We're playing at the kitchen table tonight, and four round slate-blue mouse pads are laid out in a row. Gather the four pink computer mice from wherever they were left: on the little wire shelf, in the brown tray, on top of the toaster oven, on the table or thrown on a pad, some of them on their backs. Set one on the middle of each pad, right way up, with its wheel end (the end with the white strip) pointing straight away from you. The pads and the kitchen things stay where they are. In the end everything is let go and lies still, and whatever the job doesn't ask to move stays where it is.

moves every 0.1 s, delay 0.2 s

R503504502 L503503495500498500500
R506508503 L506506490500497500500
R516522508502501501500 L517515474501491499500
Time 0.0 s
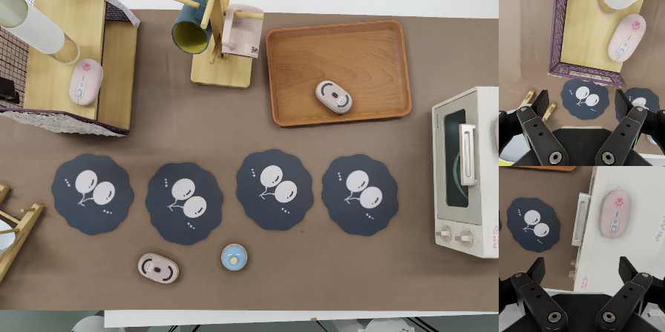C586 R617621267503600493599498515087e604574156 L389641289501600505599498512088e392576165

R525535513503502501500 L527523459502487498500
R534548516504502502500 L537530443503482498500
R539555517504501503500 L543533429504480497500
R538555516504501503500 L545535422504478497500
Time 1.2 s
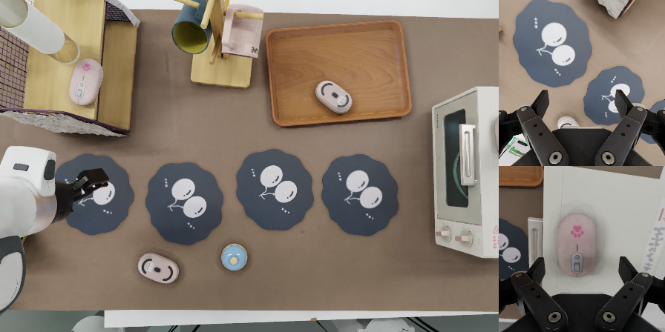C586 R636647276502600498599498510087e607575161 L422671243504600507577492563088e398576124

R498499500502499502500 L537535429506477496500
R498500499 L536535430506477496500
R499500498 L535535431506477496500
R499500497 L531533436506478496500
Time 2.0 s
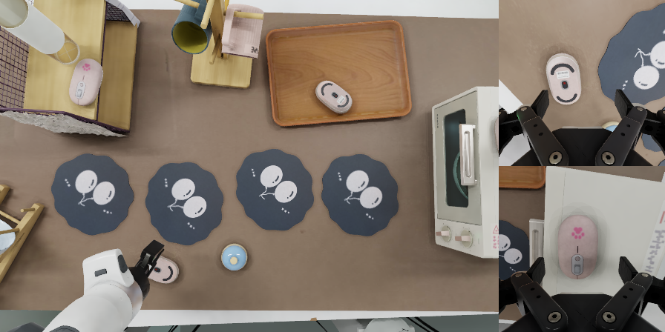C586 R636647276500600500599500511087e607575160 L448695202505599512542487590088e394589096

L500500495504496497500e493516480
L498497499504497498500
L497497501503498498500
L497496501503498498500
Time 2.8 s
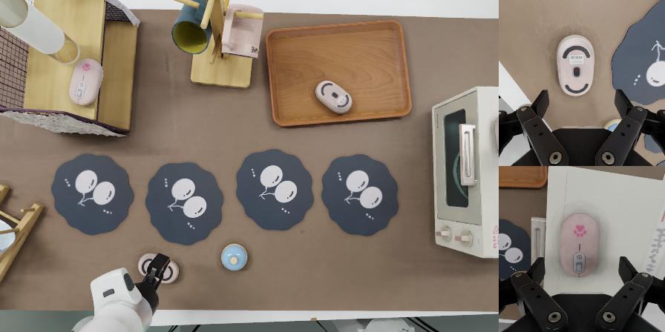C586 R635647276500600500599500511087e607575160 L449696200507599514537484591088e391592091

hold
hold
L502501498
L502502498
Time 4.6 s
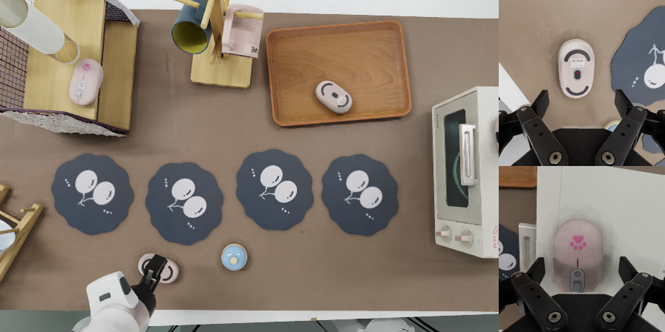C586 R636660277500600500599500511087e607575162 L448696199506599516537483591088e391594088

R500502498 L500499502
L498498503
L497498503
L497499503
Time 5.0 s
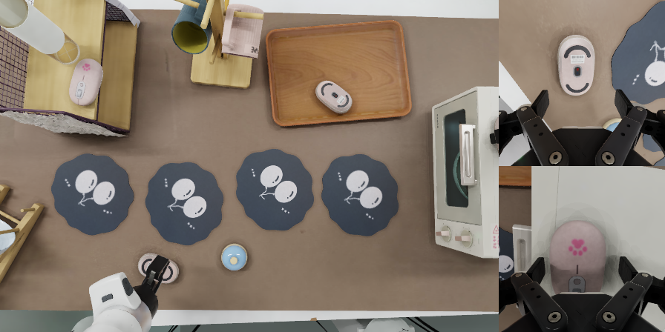C586 R636662277500600500599500511087e607576162 L449696199507599516537483591088e391594088

L498499502
R500500498500501500460 L498499501
R500501499500501500460
R500500499500501500460
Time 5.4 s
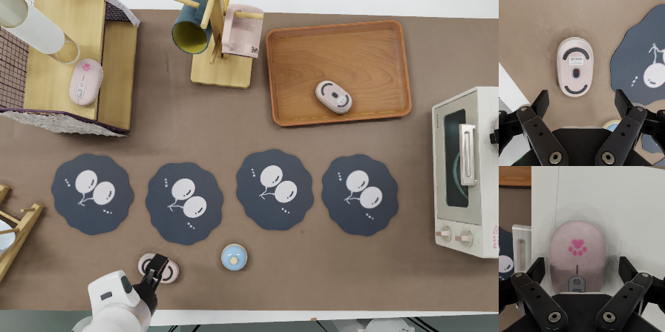C586 R636662277500600500599500511086e607576162 L448696200507599515537483592088e393595088

R500500499500500500460
R499494499500500500460
R499488499500500500460
R495473497500497500460
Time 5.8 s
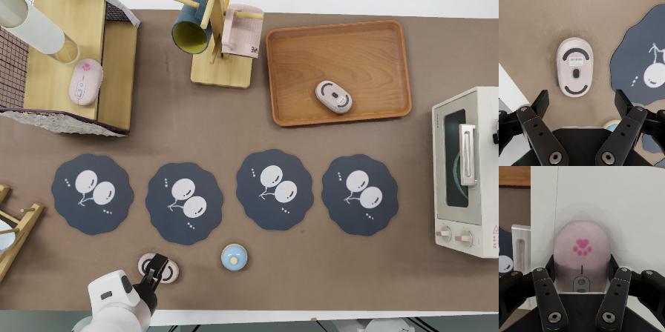C586 R636662277500600500599500511060e607575162 L448696200506599515537483591088e393595088

R491457496500495500490
R471454489500481500490 Le504507492
R453456483499468500490 Le505508492
R431469474499453500490
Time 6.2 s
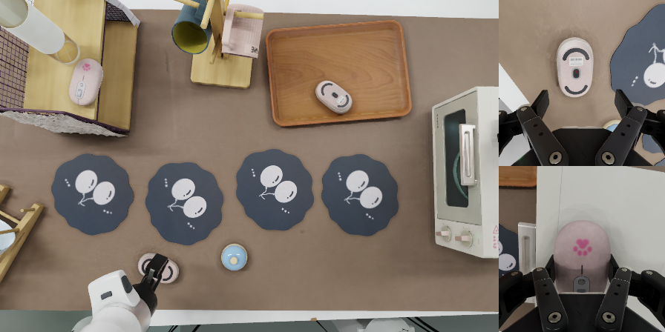C586 R634655276500600501599500515060e606575159 L448696200507599515537483591088e393595088

R418481468499444500490 L498498502
R412490462499439499490 L499499501
R411494459499437499490
R412496458499437499490 L500502500497500501500
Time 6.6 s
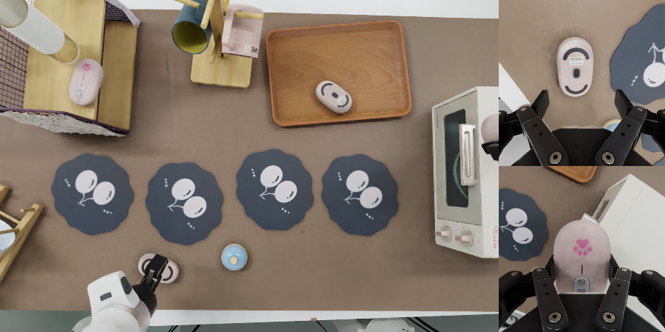C586 R612648271500600501579500561060e603574151 L448695200507598516537483591088e394596086

R414497459499436500490 L500503500494500502500e516493508
R419509465499436500490 L500509500489500504500e527482523
R422520471499436500490 L502516500485500506500
R427537480500436500490 L505528501486500505500
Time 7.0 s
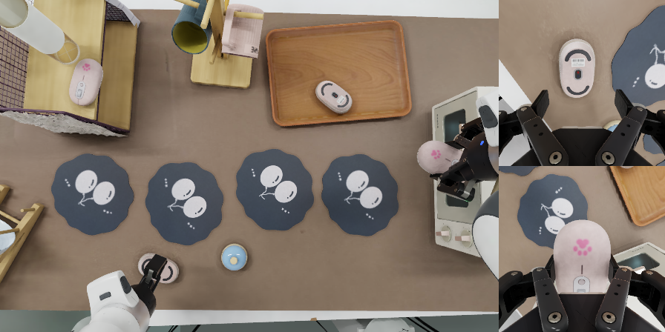C586 R584648260500600500526500596060e601573142 L447696199505599513537486592088e397596087

R429549486500436500490 L508539501488500503500
R431557490499436500490 L509542500490501501500
R430561493499436500490 L511540499493501499500
R429563496498436500490 L512531498494501498500
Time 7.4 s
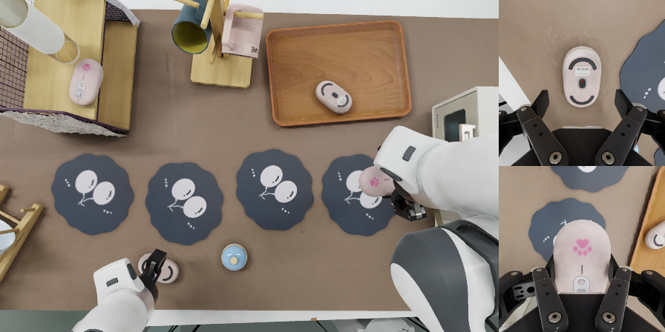C586 R562660254501600501462499593060e600573142 L445702200498600505537496593088e405592093

R427563498498436500490 L511523498496501498500
R427562498498436500490 L509515499497501498500
R426562499499437500490 L508510500498500498500
R433561499499443500490 L508508500e505493515
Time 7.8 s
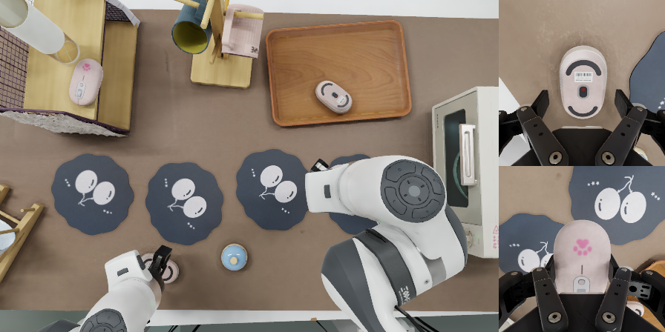C586 R541679251500600501414500551060e596574151 L446709199498600502538499593088e407587100

R439560501499448499490 L508508500e505494513
R457554504499463499490 L507507501
R471549508500475498490 L506505501
R485538511501485498490 L507505501498501498460
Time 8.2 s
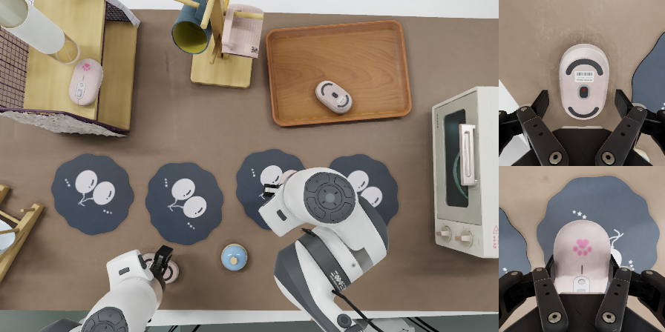C586 R523698248499600499400499502060e588577163 L446710199499600502537499593088e408587102

R491528511501490498490 L506505499498501498460
R494516509501493498490 L505505499498500499460
R495508509501494498490 L503503498498500499460
R495502508501495498490 L501502499499500500460
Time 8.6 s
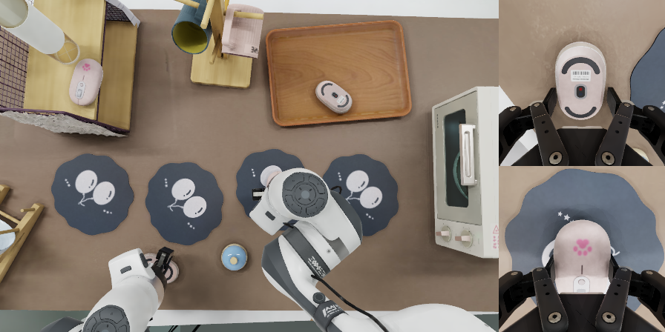C586 R520710248499600499400499493060e584580170 L448710200500600501538499593059e408586103

R495500508501495499490 L499502498499500500460e503502499
R495500508501495499490 L498502498500500500460e503502497
R495500508501495499490 L498502498
R496500508501495498490 L497502497
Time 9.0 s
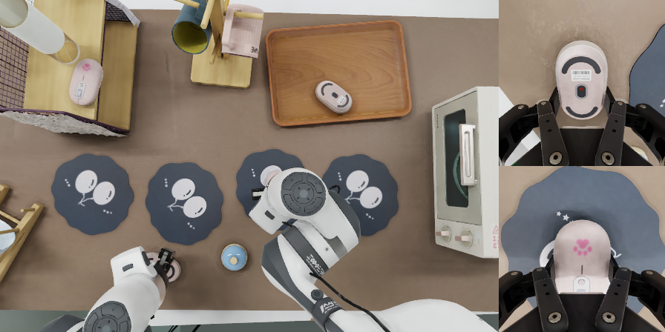C586 R520710249499600499400499493060e584581171 L449710200501600500538499593059e409585105

R496501507501496498490 L497502497
R497502504 L497502497
R498502501 L497502497
L497502497
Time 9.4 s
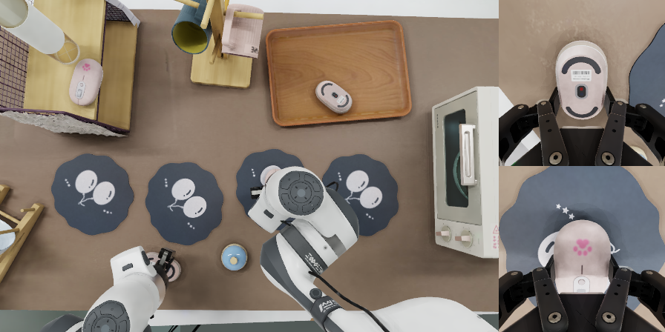C586 R519710251500600501401500489060e583581172 L449710200501600500538499593059e409585105

L497502497
R502498499 L497502497
R502498499 L497502497
R502498499 L497502497
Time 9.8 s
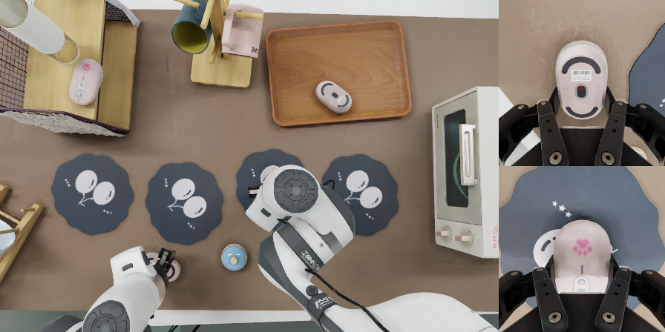C586 R518710251500600500401500489060e583582173 L449710200501600500538499593059e409585105

R502499499 L497502497
R502499499 L497502497
R501499499 L497502497
R501499499 L497502497
R501499499 L497502497
R501500499500500500528 L497496497
R501501499500500500528 L497491497
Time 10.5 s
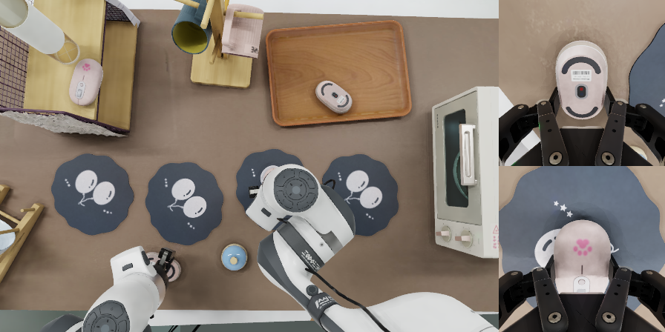C586 R519710251501600500401501489060e583582173 L449710200501600500538499593059e409585105

R501501499500500500528 L499474499500499500490
R501502499500500500520 L500457502500497498490
R501496499500500500507 L508441515502490489490
R501490499 L513433527504484481490
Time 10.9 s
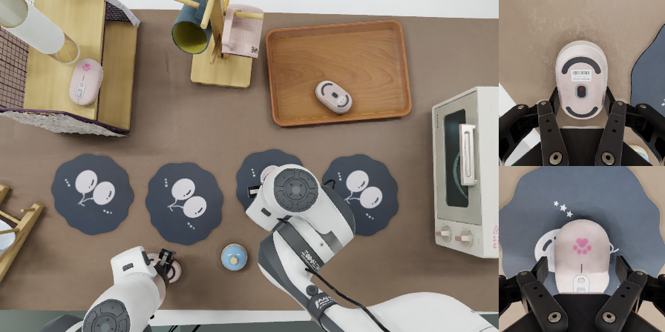C586 R519710251501600500401501489088e583581173 L450708199503600497537502593059e408585104

R500473499500503502500 L521434536503477472490
R499458499500506504500 L528438540501472465490
R496448497497520514500 L532442543496471461490
R493445496494532523500 L534444547493471458490
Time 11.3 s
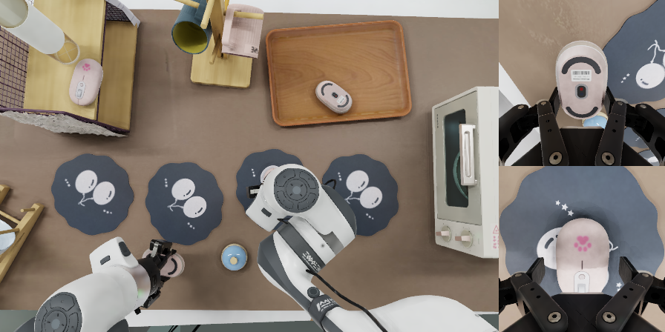C586 R518704251499600500400499491088e585580169 L458690211534594502511494599059e405585104

R492450495488546531500 L536446550488473457490
R495457494482555536500 L538449552485475456490e490475554
R495463495475559537500 L540450553481478455490
R495466497469559537500 L542450553478482454490
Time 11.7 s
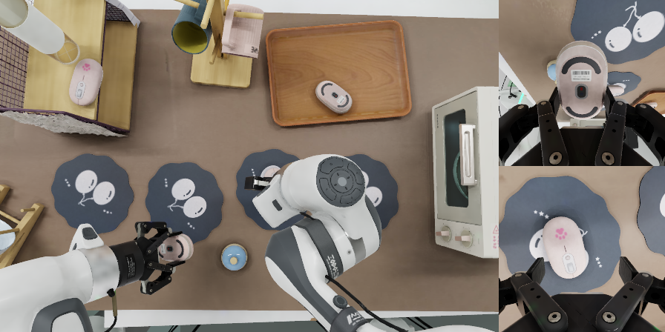C586 R513687250465594494412470535088e590576162 L469674225571570510480506598059e402581113

R495467497461556536500 L542448554476486454490
R493465496455552537500 L542447555475489453490
R493463497449546536500 L542449553475493455490
R492462499445542537500 L542453550477496458490
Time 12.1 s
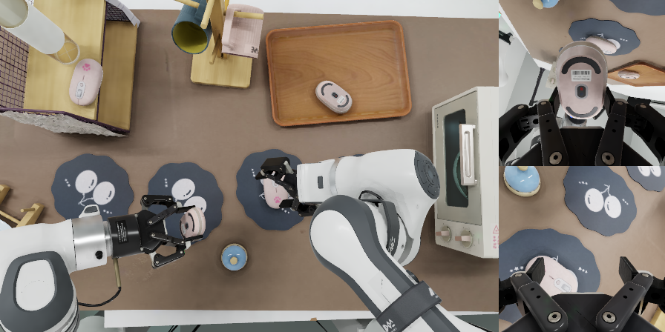C586 R510678249432573492453465581088e594575158 L479662238592538512473537589059e400576130

R492461499439534536500 L542463538482499469490
R492462500436529536500 L543472527487501478490
R491467503437521534500 L540478514493502487490
R488473506439515532500 L539480504496503493490
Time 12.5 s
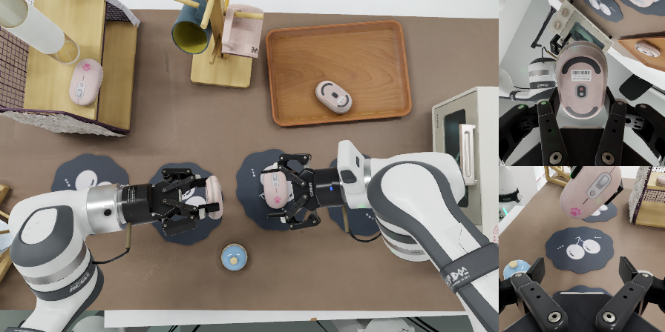C586 R506664247407534489492511599088e596575159 L489654252599506514485561578059e399574151

R481484507453509524500 L532481497498504496490
R476492508465505517500 L524483495499503498490
R473498509479504509500 L516485494
R471500509488503505500 L512487494
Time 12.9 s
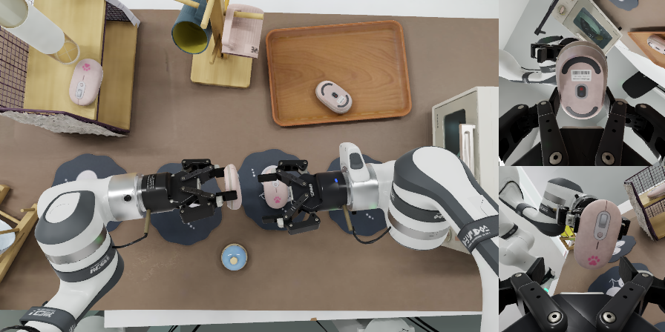C586 R502656245401501489492556582088e595576164 L497652254599500513490564576059e400575159

R476500509493503502500 L510487494
R483501510495503501500 L510487494
R490504512495504500500 L510487494
R494505513495504500500 L510487494
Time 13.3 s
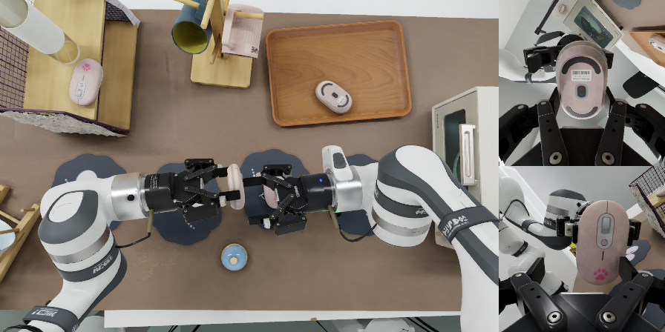C586 R495654244401496488488561578088e593577167 L497652255599500513490564576059e400576160

R494506513495504499500 L510488493
R494506512496504499500 L509489493
R494506512496504500500 L507490493
R494505509497503500500 L503493495
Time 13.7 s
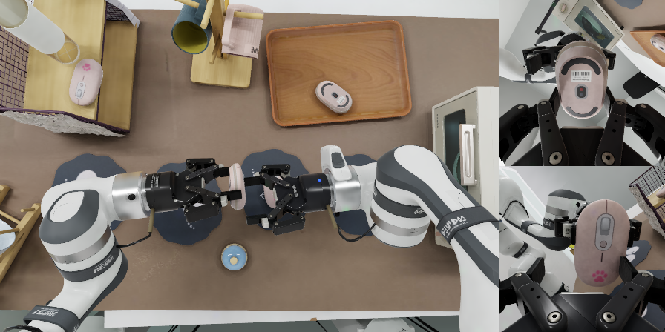C586 R495654245401496490490562577088e593578168 L500651254599500512491565576059e400575159

R497505507497502500500 L497496499
R500504505 L493498501
R502502504 L493499501
R503500502 L495500498
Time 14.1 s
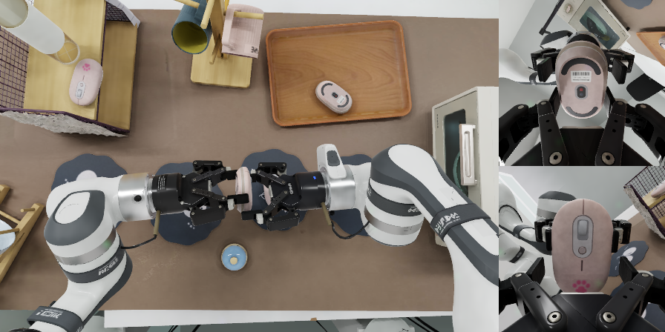C586 R493655247400496492491565576088e592578169 L501649253599499511492565576059e400575159

R503498501 L497501497
R503498500 L498502496
R502498499 L499502496
R501498498 L499502498
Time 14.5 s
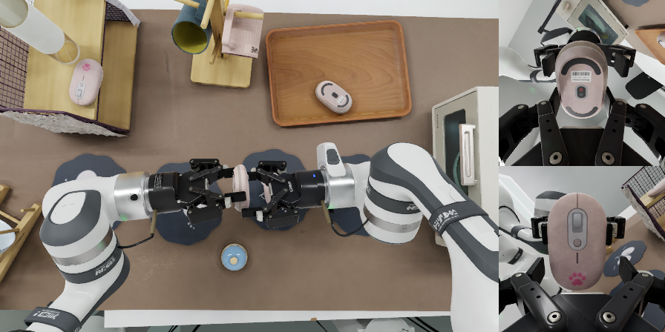C586 R493656248400496492491565576088e592578170 L500649253599500512491565576059e400575158

R501498497
R501498497
R501498497
R501498497
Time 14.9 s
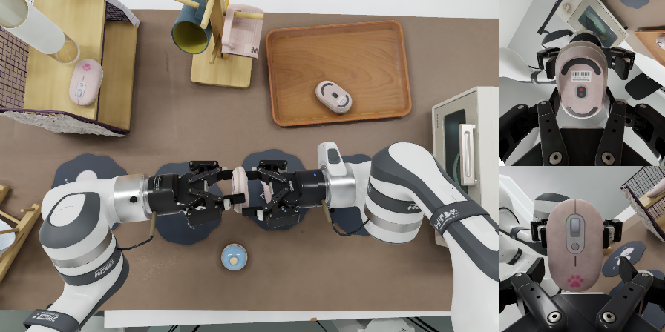C586 R493656248400496492491565576088e592578170 L499649253599500512491565576059e400575158

R501498498
R501498498501500500460
R501498498501500500460
R501499498501500500460
R501500498500500499460
R501502499500500499460 L503498498
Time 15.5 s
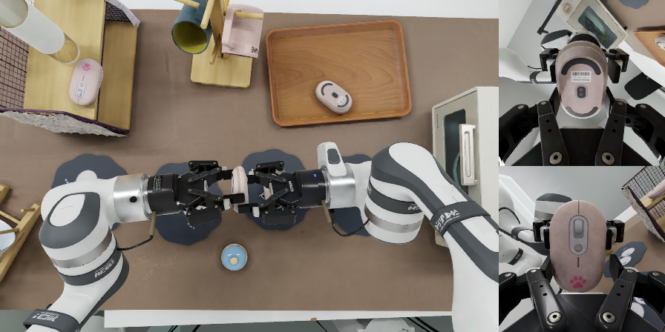C586 R493655248400495492491564576060e592578169 L499650254599500513490565576059e400575158

R501502499500500499460 L503499498
R501502499500500499460 L502499498501501500529
R501502499 L502498498501501500529
R504503500 L498498498501501500529
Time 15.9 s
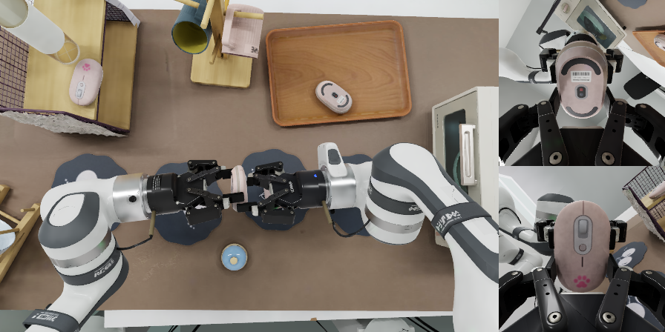C586 R493655247400495492491565576060e593578169 L499649253599500512491565576063e400575158

R508502500 L494499499501501500522
R521506500498499494490 L478499505507500505509
R535510499496499489490 L465498509513500510500
R551517498491500477490 L447494521527502521500
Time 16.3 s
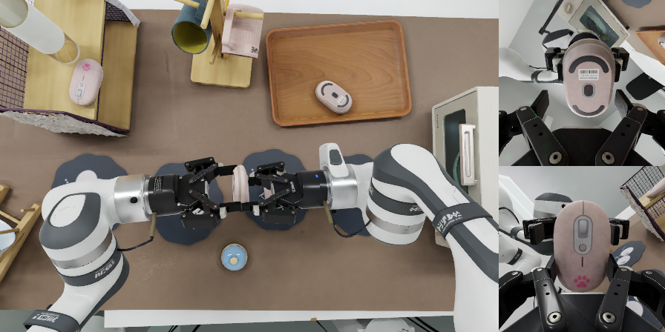C586 R495656248400497493492565576060e593578168 L499649252599500511492564577088e400575156

R562522496487501468490 L437489531539504530500
R568525494484504461490 L431484541548509536500
R569525492483506459490 L431481546553513539500
R568527490484509458490 L432481548553520540500
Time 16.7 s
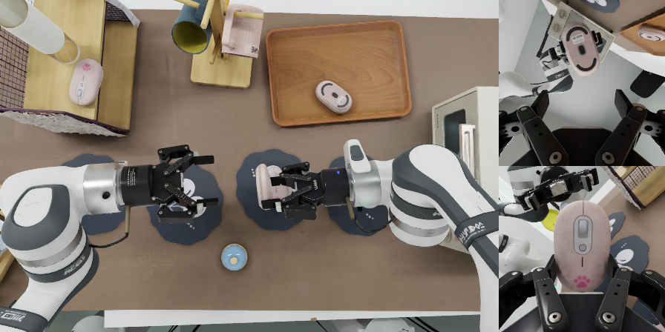C586 R512666248404526491514573567059e597576161 L484646258597522508485533593088e398574152

R568530490485511457490 L432484550552525540500
R568533490486513457490 L432488552549531539500
R567534491487514457490 L432493554546535538500
R567535492489516457490 L433504556541541537500
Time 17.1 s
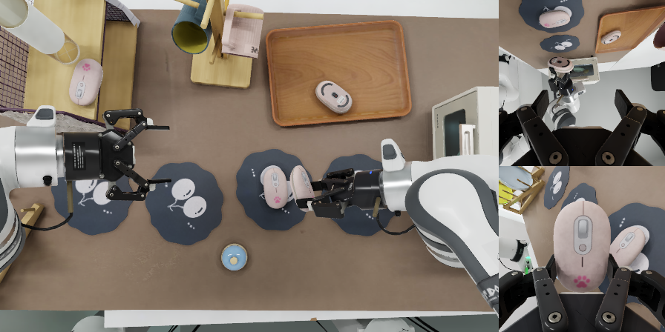C586 R537677246429570492559564549059e600573149 L461639271578562508513471595088e397574150

R567535493491517457490 L433514557535546537500
R567535493493518457490 L433522558529551536500
R567535493495519457490 L432526560524554536500
R560537494497517462490 L432528560518557535500
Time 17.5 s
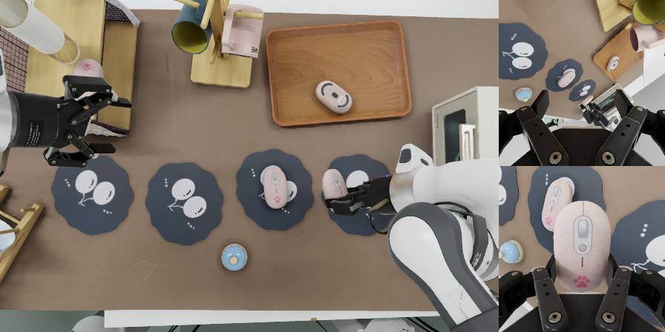C586 R556687244463593493587537532059e599573144 L443639281553584508560455566088e396575157

R553539495499515467490 L432528560514559535500
R535541497500510478490 L438530557508557532500
R521544500500506487490 L444533553504554529500
R509540502499502494490 L461542543500541521500
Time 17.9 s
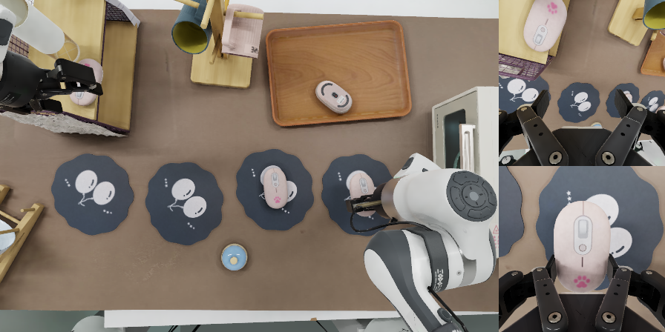C586 R574698242501600496599500513059e597573145 L420646296516599503599484505088e393580174

R503535504498500498490 L474549533498530515500
R501524505 L486545522498518508500
R500516505 L492537515498511504500
R500510505 L494524512500506502500
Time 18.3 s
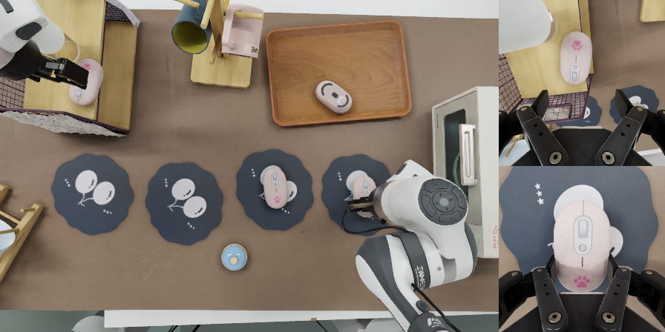C586 R576707241503600495599498511059e596573149 L412657303502600500597498477088e393584184

R499506505 L495516509500504502500
R499505504 L495512508501504502500
R499504504 L495511508500503502500
R499504504 L495511508500503502500
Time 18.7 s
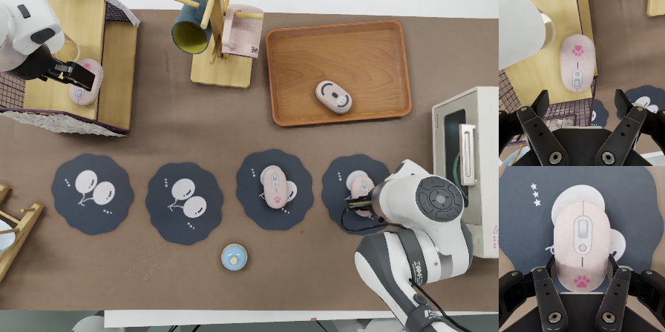C586 R576708242503600495599498511059e596574151 L412659304502600500597498476088e392585186

R499504504 L495511507500503502500
R499504504 L496511507500503501500
R498504504 L498509506
R498503504 L498506505
R498501503 L499502503
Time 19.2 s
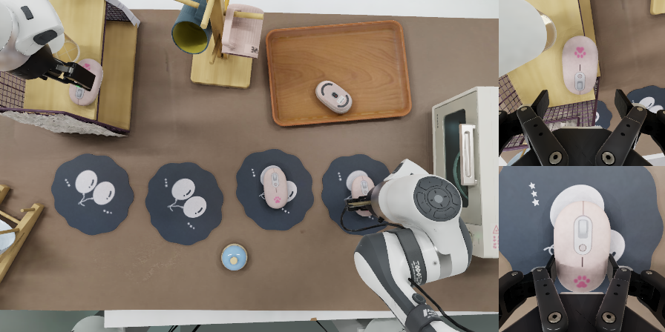C586 R576709242504600495599497512059e596574152 L411661305500600500596499473088e392586187

R499500502 L499498502
L500496501
L500497500
R501498498
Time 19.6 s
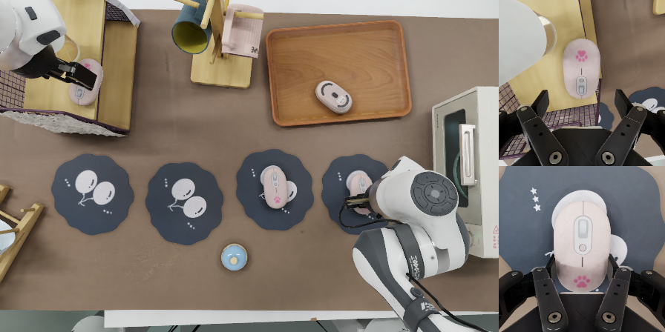C586 R576710243504600494599497513059e596574154 L411662306500600500596500473088e392587188

R501499498
R501499498 L499500498
R501499498 L500500498
R501499498 L500500498
R501499498 L500500498
R501499498
R501499498
R501499498
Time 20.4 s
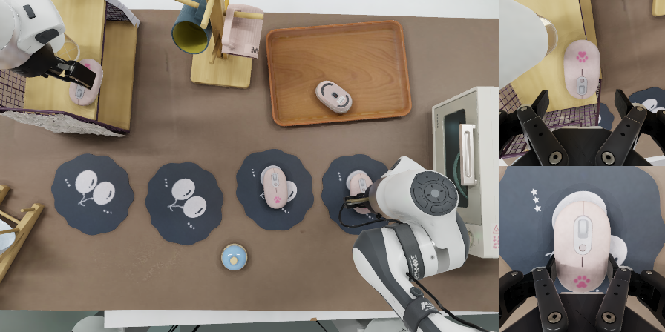C586 R576710243504600494599497513059e596574154 L411662306500600500596500473088e392587188

R501499498
R501499498
R501500498500500499529
R501501498500500499529
R500501498500500500529
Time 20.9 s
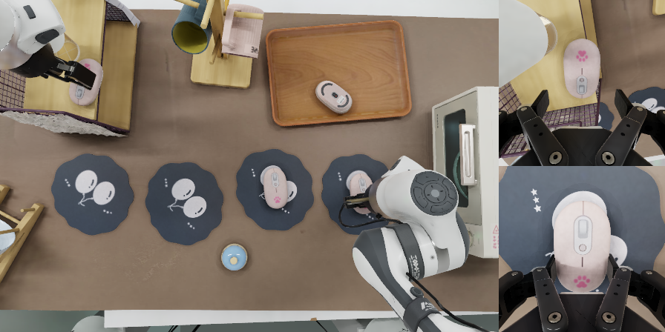C586 R576710243504600494599497513059e596574154 L411662306500600500596500473088e392587188

R500501498500500500520
R499496499500500500507 L500505500
R499491499 L500510500
R499476501 L500524499
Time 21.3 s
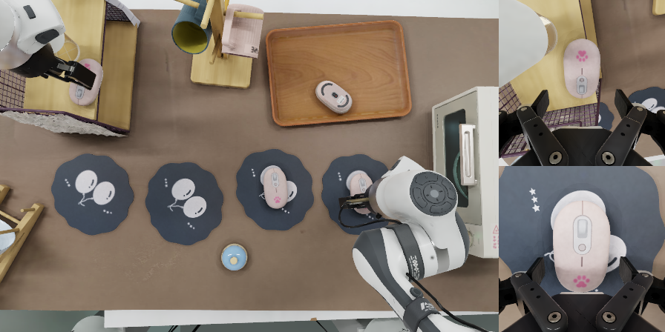C586 R576710243504600494599497512088e596574153 L411662306500600500596500473088e392587188

R498462504500498501500 L500537499
R493459521500493502500 L500542500
R489461537499489505500 L499541501
R483475558498482507500 L499530501
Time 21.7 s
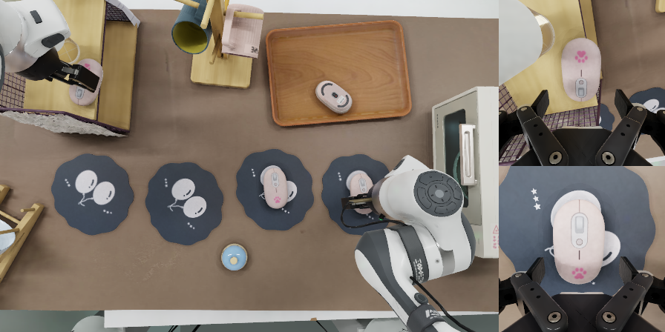C586 R577702244506600495599495513088e597574151 L411668306501600498596499473088e392587188

R479490574496478509500 L499520501
R476503586495475510500 L498511501
R474513593493474511500 L498506501
R475518597493474511500 L498504501
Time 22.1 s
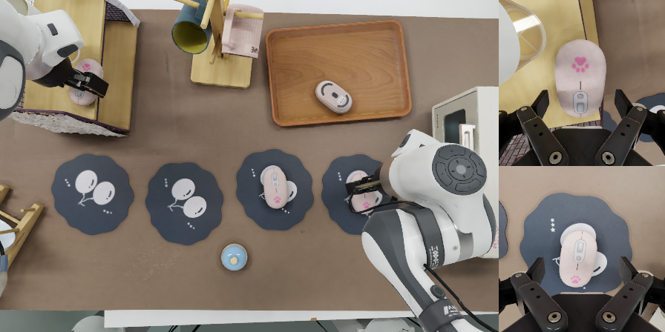C586 R573691260502600498595499531088e597575158 L411675306501600498596498473088e392588190

R475517598494474511500 L498504501
R476515598496473510500 L498504501
R476513597497473510500 L499503500
R478511592498474510500 L499502498501499501460
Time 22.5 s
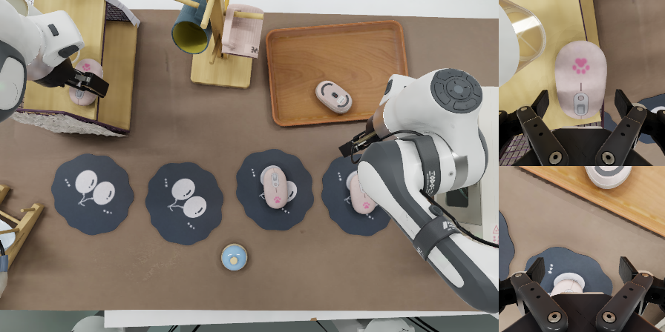C586 R567692285495600494584508554088e598583180 L411676306501600499596499472088e392588190

R478511588498476510500 L499501498501499501460
R481513570498481508500 L499499498501499501460
R484514554498486507500 L500498497500499500460
R488514534498490505500 L500497497500499500460
